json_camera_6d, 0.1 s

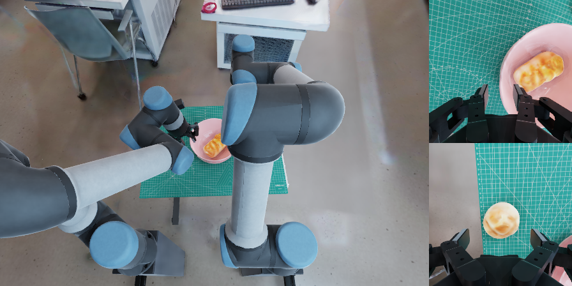R 101 -197 1090, 1 49 87, 0 87 -49, 85. L -104 -9 968, 22 42 88, 94 -33 -8, 36. Camera 973, -2 -48 -88
{"right": {"position": [0.101, -0.197, 1.090], "rotation": [1.000, -0.001, -0.012, -0.005, 0.874, -0.486], "gripper": 0.085}, "left": {"position": [-0.104, -0.009, 0.968], "rotation": [-0.256, -0.844, 0.471, 0.941, -0.330, -0.081], "gripper": 0.036}}

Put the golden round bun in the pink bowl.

{"right": {"position": [0.099, -0.190, 1.100], "rotation": [1.000, -0.001, -0.013, -0.005, 0.874, -0.485], "gripper": 0.085}, "left": {"position": [-0.104, -0.010, 0.967], "rotation": [-0.259, -0.844, 0.469, 0.939, -0.333, -0.081], "gripper": 0.036}}
